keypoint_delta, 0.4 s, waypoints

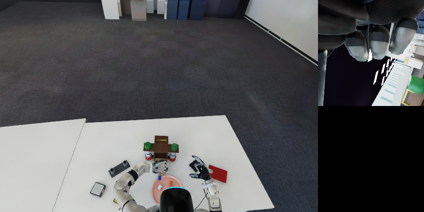R 195 867 381, -98 -5 18, -19 35 -92, 74, tips -23 -49 126, -21 -145 121, -1 -82 78, 13 -84 73, 29 -89 66. L 34 1080 466, 1 95 31, 100 0 -3, 75, tips 11 41 135, 10 138 133, 20 80 82, 32 83 75, 44 86 63. Camera 1125, 2 73 68, 100 -3 0

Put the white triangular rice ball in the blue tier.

R500500500501498504499501496t500499500i500501500m500500500 L499462499505501498496501501r500500500
